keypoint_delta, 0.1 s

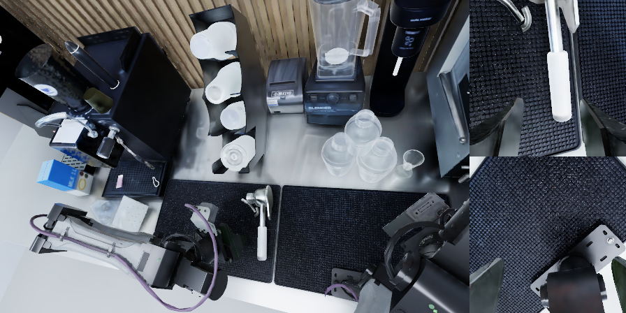R 183 574 54, 41 83 37, 57 8 -82, 87. L -222 677 102, 42 64 65, 91 -33 -26, 47. Camera 810, -28 85 44, 95 32 0

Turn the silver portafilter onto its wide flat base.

R500500500500500500500500500 L513530475506490501519504489
